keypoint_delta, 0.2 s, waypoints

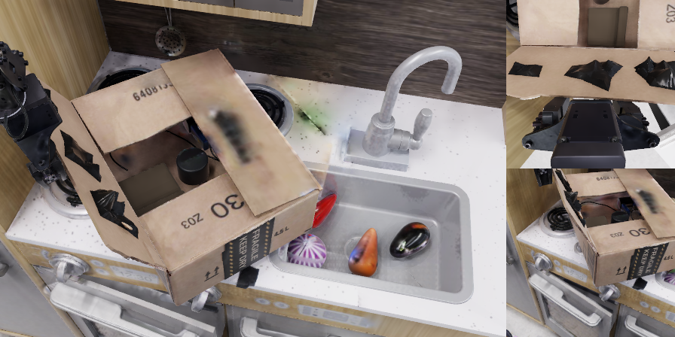R -217 412 330, -5 98 21, 54 21 -81, 53. Camera 624, 0 80 60, 100 0 0

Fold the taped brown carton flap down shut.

R564499537498500503499502494
